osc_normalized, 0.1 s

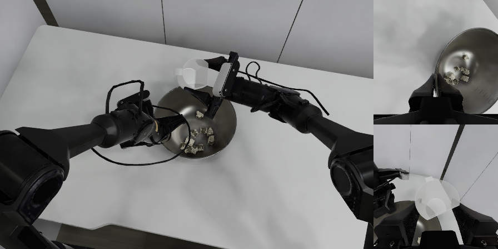R 442 76 194, 32 92 -21, 92 -26 28, 67. L 329 151 79, 30 -9 -95, 45 -86 23, 5. Camera 4 31 853, 42 6 -90, 15 -99 0

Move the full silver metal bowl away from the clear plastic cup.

[-0.022, -0.079, 0.005, -0.020, -0.004, -0.018, 0.47, -0.006, 0.031, 0.022, 0.000, 0.000, 0.000, 1.00]
